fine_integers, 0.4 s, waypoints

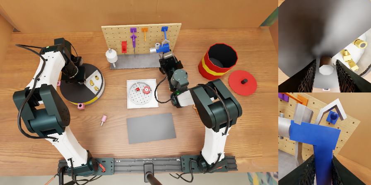R 504 -117 133, 99 12 0, 11 -90 43, 28. L 398 322 72, 0 -1 -100, 2 -100 1, 41. Camera 68 26 801, 34 0 -94, -3 -100 -1
50420,-11675,13286,19884,5763,20517,2793,39763,32156,7197,31354,305,-50,4067

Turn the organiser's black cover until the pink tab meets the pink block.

50792,-11638,13881,19726,5613,20612,0,39784,32064,7065,31364,225,-54,4004
